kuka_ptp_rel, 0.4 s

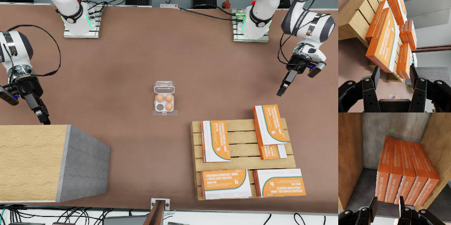R joints 9 7 -10 -133 137 126 -72, 681 -421 324, 85 53 -9, 1 -18 -98, 40. L joints 5 -5 15 -160 -121 125 79, 493 531 204, 82 -47 -33, 18 -33 93, 57. Camera 876 35 1040, -32 0 -95, -2 100 0

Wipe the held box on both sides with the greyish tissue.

R: PTP_REL {A1 -1.49, A2 2.72, A3 -2.47, A4 4.70, A5 -6.73, A6 6.62, A7 -15.00}
R: GRIP(60.9)
L: PTP_REL {A1 2.25, A2 20.96, A3 -0.37, A4 1.10, A5 -9.29, A6 -26.54, A7 4.61}
L: GRIP(57.2)
